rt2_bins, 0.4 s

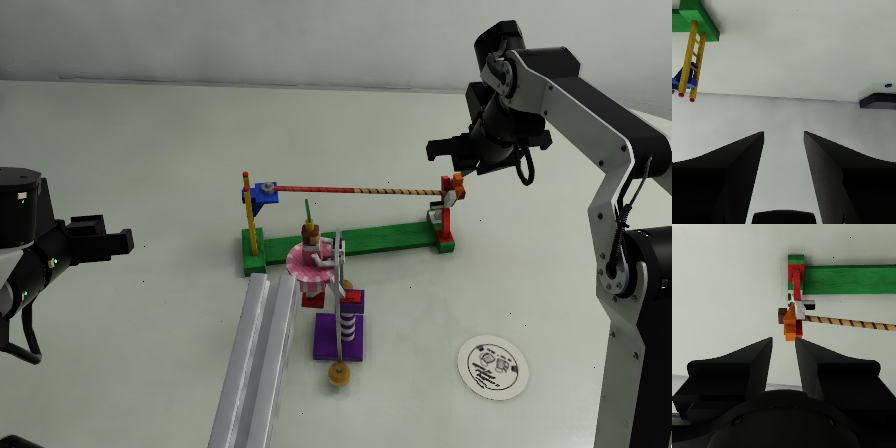R 479 -191 173, 39 7 -92, -21 98 -1, 22. L 255 289 257, 84 15 -53, -18 98 -1, 35. Camera -122 -37 708, 66 5 -75, 8 -100 0

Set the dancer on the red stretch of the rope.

0 99 109 144 130 109 115 190 124 98 128 129 118 128 149
